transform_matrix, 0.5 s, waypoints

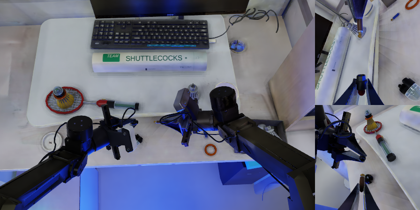R 325 -31 145, 17 91 -36, 89 -31 -34, 7. L 341 70 112, 52 -77 -37, -69 -13 -71, 15. Camera 14 5 909, 43 -2 -90, -5 -100 -1
right matrix: 0.421 0.890 0.175 0.325 0.265 -0.305 0.915 -0.031 0.867 -0.339 -0.365 0.145; gripper: 0.007
left matrix: -0.497 -0.695 0.519 0.341 -0.624 -0.129 -0.770 0.070 0.602 -0.707 -0.370 0.112; gripper: 0.015

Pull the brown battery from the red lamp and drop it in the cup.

right matrix: 0.550 0.776 0.308 0.375 0.633 -0.628 0.452 -0.156 0.545 -0.053 -0.837 0.183; gripper: 0.000
left matrix: -0.507 -0.690 0.516 0.341 -0.624 -0.119 -0.772 0.074 0.595 -0.714 -0.371 0.109; gripper: 0.000
